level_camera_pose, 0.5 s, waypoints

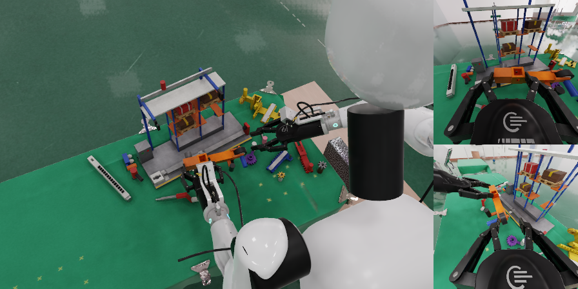R 121 1044 744, -90 44 2, 1 -4 100, 52. L -72 1062 668, -28 32 90, 96 3 28, 81. Camera 1196, 0 82 57, 100 0 0
R530761436410544502501496600052 L482765417472532590596503528081

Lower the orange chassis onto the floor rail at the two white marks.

R530761436410544502501496600053 L464768424457541580588498548040
